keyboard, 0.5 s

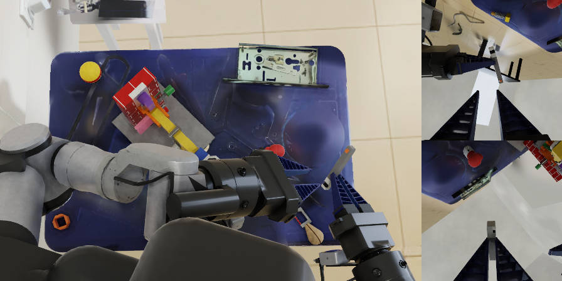R 230 956 108, -33 36 87, -80 -59 -6, 12. L 167 879 98, 76 63 12, -39 31 87, 29. Camera 1166, 0 98 18, 100 0 0

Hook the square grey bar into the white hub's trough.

R> a19 r15 s13 i5 e8 j10 x12 L> w1 x1
